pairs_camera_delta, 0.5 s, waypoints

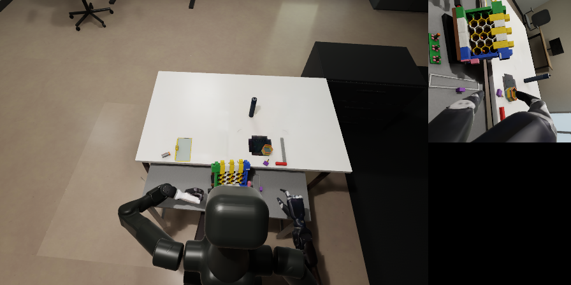R 323 256 1143, -51 -43 75, 16 -90 -41, 44, tips -10 80 175, -10 140 187, -17 88 124, -37 96 123, -56 103 119. L -63 276 1323, 73 -45 51, 54 84 -2, 0, tips -10 107 161, -12 139 166, 6 108 114, 22 106 114, 43 109 112. Camera 1281, 1 -53 -85

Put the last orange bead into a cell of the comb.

R: position x=-127 y=+44 z=+105 rotation rx=-23.0 ry=+9.9 rz=-22.3 grip=-22 thumb thumb_x=+0 thumb_y=+6 thumb_z=-2 index index_x=+0 index_y=-9 index_z=-1 ring ring_x=+0 ring_y=+0 ring_z=+0 | L: position x=+0 y=+0 z=+0 grip=-1 thumb thumb_x=+0 thumb_y=+0 thumb_z=+0 index index_x=+0 index_y=+0 index_z=+0
